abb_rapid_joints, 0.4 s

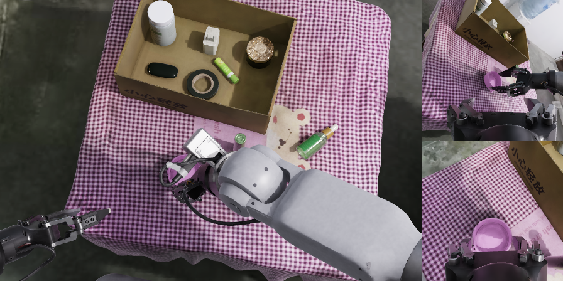R joints -15 64 -62 85 55 -41 5, 406 64 30, 18 39 -90, 89 -45 -2, 68. L joints 39 -6 62 -118 -107 -18 11, 281 191 164, 58 -58 -58, 0 -71 71, 87. Camera 125 -39 1172, 30 6 -95, 20 -98 0
T_ROB_R: MoveAbsJ [-14.7,63.5,-61.6,85.0,55.3,-41.4,4.8], vmax, fine, tool0;
T_ROB_R: g_MoveTo 68.0;
T_ROB_L: MoveAbsJ [38.9,-6.1,61.6,-117.5,-107.4,-18.3,10.9], vmax, fine, tool0;
T_ROB_L: g_MoveTo 86.7;

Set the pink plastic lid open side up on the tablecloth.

T_ROB_R: MoveAbsJ [-11.1,65.1,-68.3,82.6,60.1,-37.9,7.7], vmax, fine, tool0;
T_ROB_R: g_MoveTo 55.0;
T_ROB_L: MoveAbsJ [39.0,-6.0,61.7,-117.6,-107.4,-18.3,10.8], vmax, fine, tool0;
T_ROB_L: g_MoveTo 87.8;
